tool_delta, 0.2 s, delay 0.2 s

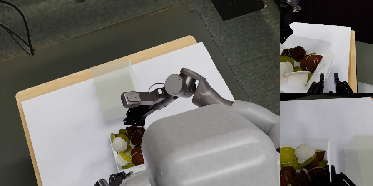R -48 1117 439, -68 71 -20, -28 0 96, 2. L -25 1134 246, 76 26 59, 61 0 -79, 22. Camera 1208, 0 90 44, 100 0 0

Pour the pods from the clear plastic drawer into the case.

R508492465493500494498 L502501457500500500501
